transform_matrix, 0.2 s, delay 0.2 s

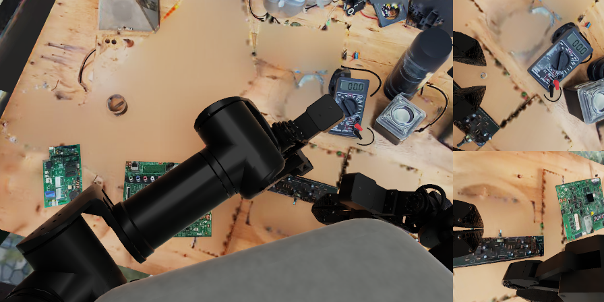R 285 -166 43, 18 53 -83, 95 -32 0, 0. L 398 -141 42, 21 -38 -90, -87 -50 1, 29. Camera 149 16 964, 27 -1 -96, -3 -100 0
right matrix: 0.264 0.947 0.182 0.285 0.787 -0.321 0.527 -0.166 0.557 0.004 -0.830 0.043; gripper: 0.000
left matrix: 0.447 -0.869 0.213 0.398 -0.779 -0.496 -0.385 -0.141 0.440 0.006 -0.898 0.042; gripper: 0.029

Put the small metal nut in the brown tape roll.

right matrix: 0.265 0.947 0.183 0.285 0.787 -0.321 0.527 -0.166 0.557 0.004 -0.830 0.043
left matrix: 0.393 -0.893 0.220 0.400 -0.778 -0.450 -0.438 -0.142 0.490 0.001 -0.872 0.028; gripper: 0.028
